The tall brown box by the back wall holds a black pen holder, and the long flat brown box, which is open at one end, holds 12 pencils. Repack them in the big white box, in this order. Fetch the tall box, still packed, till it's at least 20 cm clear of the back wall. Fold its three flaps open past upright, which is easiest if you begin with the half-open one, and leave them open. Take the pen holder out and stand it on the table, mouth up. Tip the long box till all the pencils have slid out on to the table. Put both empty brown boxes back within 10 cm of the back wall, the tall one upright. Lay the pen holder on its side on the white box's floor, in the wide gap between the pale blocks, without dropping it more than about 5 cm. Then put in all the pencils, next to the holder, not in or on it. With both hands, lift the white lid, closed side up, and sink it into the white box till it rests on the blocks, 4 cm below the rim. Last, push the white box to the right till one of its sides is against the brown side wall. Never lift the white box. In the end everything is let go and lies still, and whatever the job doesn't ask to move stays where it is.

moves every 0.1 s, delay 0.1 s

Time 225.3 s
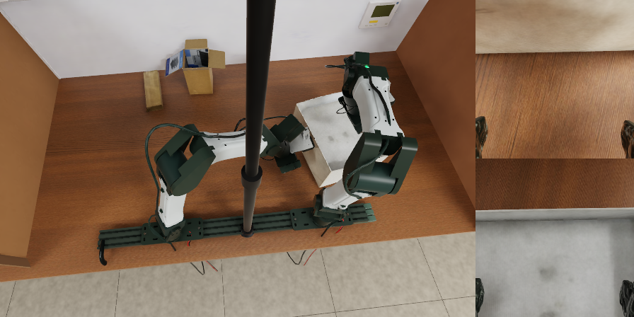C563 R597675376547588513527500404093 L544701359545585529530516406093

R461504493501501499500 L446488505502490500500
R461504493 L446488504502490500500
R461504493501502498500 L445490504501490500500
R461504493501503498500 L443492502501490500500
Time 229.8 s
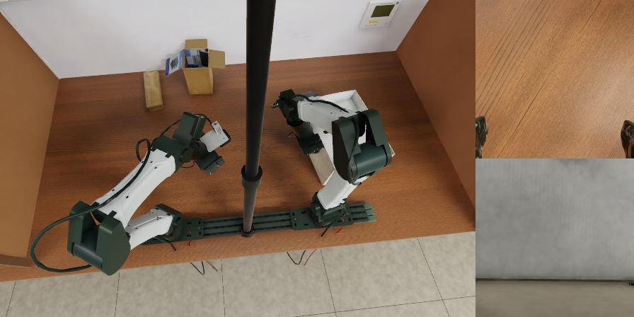C563 R567703374547588511524499403093 L479689356534584543558517420093

R542495509500503498500
R544495510500503497500
R544494511500502497500
R544494512500502497500
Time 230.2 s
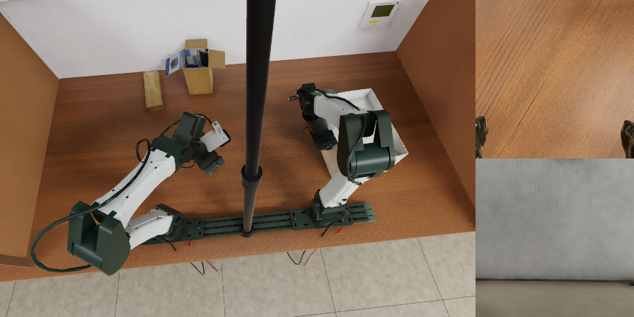C563 R580703377547588508518500402093 L479689356534584543558517420093

R545494514500502497500
R545493515500502497500
R545493515500503498500
R545493515501503498500
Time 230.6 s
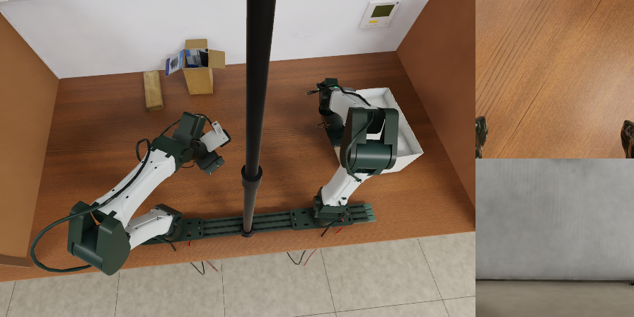C563 R594703380548588505513498401093 L479689356534584543558517420093

R546493514501503498500
R546493513501503498500
R546493512501502498500
R546493511
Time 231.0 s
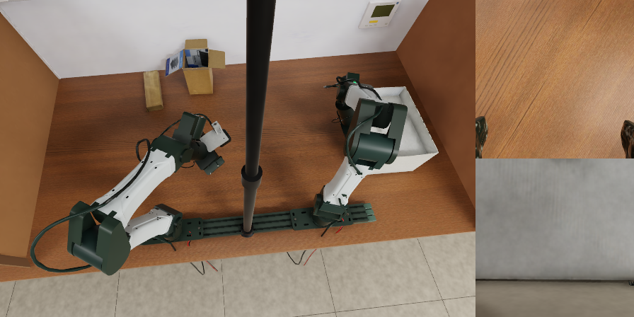C563 R608703384548588502507498400093 L479689356534584543558517420093

R546492509
R546492508
R547492507
R547493507
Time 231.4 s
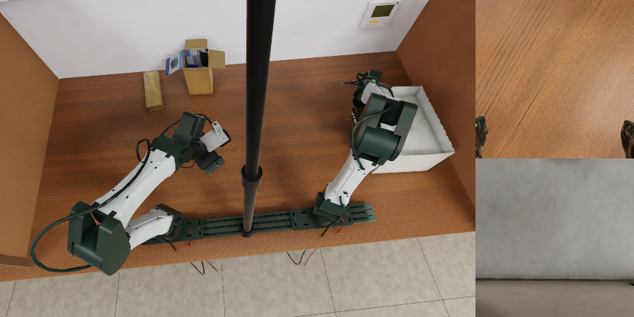C563 R622703385548587501505498400093 L479689356534584543558517420093

R546493507501498498500
R542493508502498498500
R533493508502498498500
R527493507502498499500
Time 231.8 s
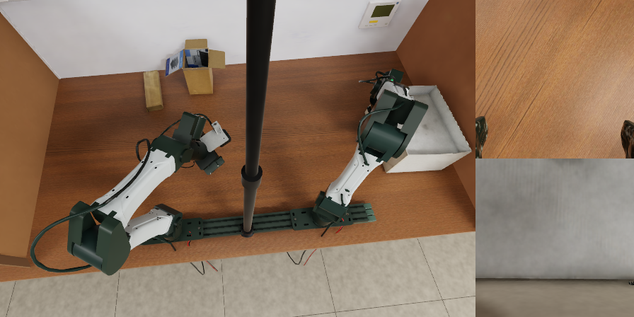C563 R636703386549587501505498400093 L479689356534584543558517420093

R524493507
R519493507502498499500
R518493507
R517493507503499499500
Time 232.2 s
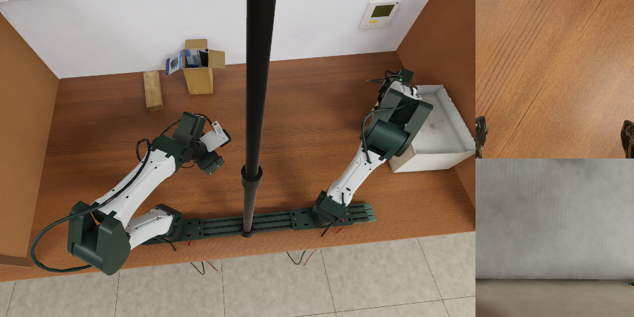C563 R641703387549587501506497400093 L479689356534584543558517420093

R517493506503499499500
R514493506503500499500
R514493506503500498500
R515494506502500498500
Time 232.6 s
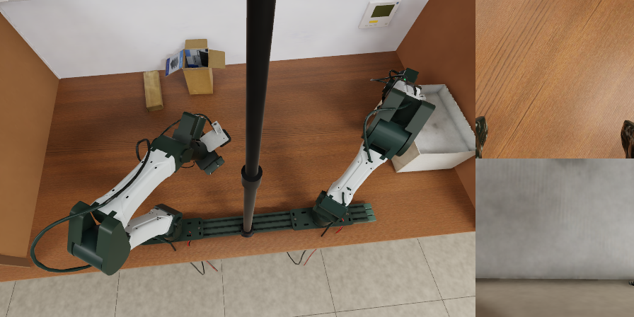C563 R644703387548587501507497400093 L479689356534584543558517420093

R516494506
R517493505503500498500
R514493504503500498500
R511493504503500498500
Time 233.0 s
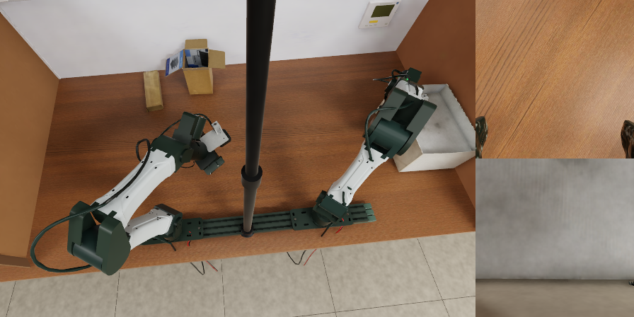C563 R646703388549587501507497400093 L479689356534584543558517420093

R509493505
R509493505
R509493505
R509493505
R509494504
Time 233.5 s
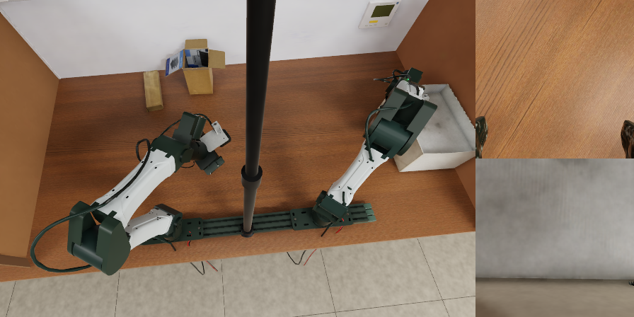C563 R647703388548587502508498400093 L479689356534584543558517420093

R508494502
R508494502
R494495501
R481496500
R468495498501499498500
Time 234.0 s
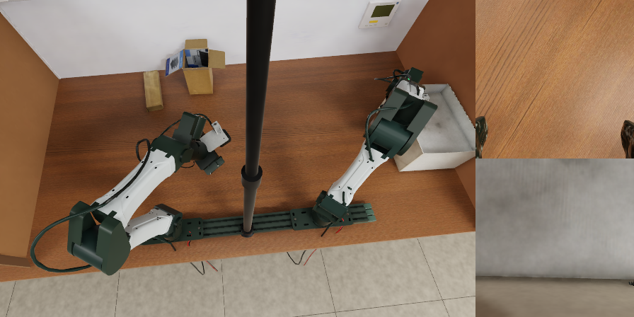C563 R647703388548587503507499400093 L479689356534584543558517420093

R458492494500498499500
R453483492501496500500
R455478490502495500500
R456477487501495500500
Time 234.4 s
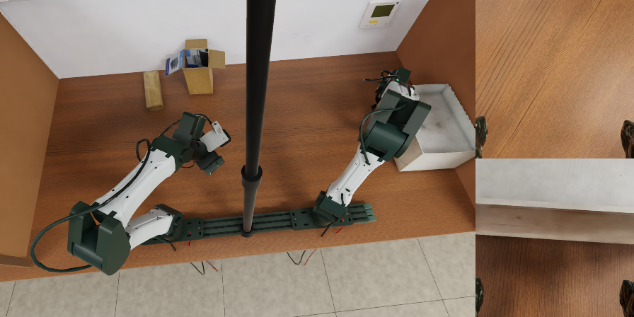C563 R637701388550587505512499401093 L479689356534584543558517420093

R456478486500494500500
R455480486499493501500
R455481485499493501500
R456481485500492501500
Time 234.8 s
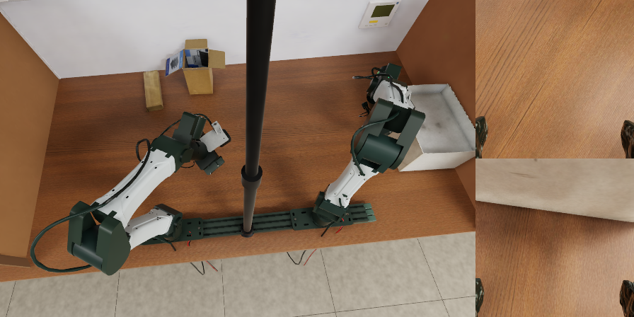C563 R626693385549586510520499402093 L479689356534584543558517420093

R456482485500492501500
R457483484500492501500
R457484484499492501500
R457484483499493501500
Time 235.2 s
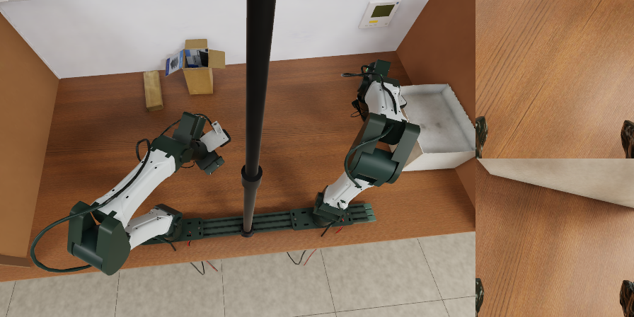C563 R614685383548586515530500405093 L479689356534584543558517420093

R458484483499493501500
R470491486500496501500
R483498489
R490504490
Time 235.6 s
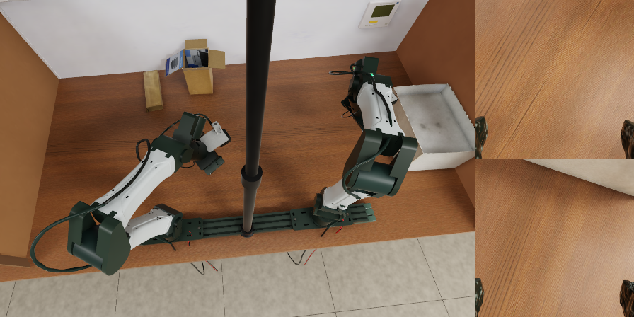C563 R605679381547586520538500408093 L479689356534584543558517420093

R491506489
R491506489
R491506489
R493503492
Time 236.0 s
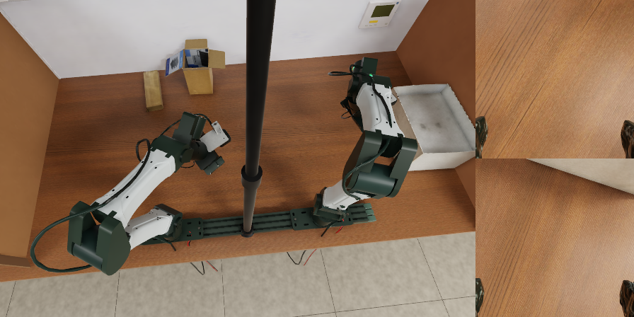C563 R604680380547586519538500408093 L479689356534584543558517420093

R496501495
R498500497
R499501498
hold
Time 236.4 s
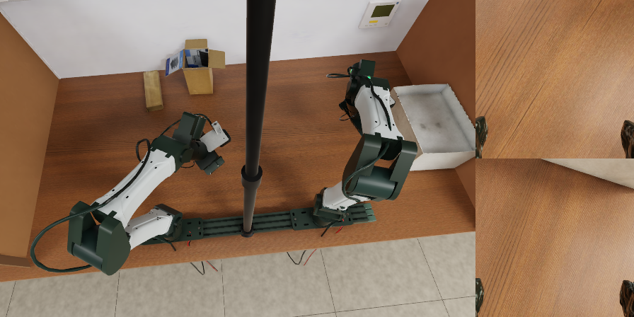C563 R603680378546587518537500407093 L479689356534584543558517420093

hold
hold
hold
hold
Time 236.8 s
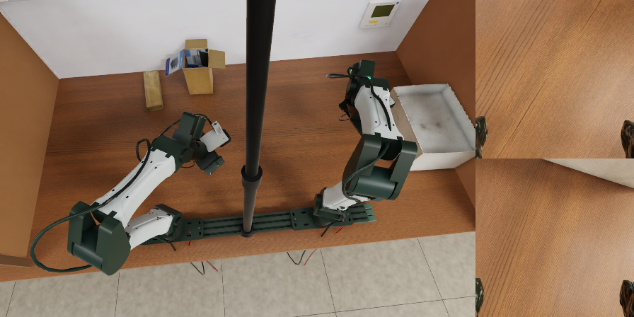C563 R603680378546587518537500407093 L479689356534584543558517420093

hold
hold
hold
hold
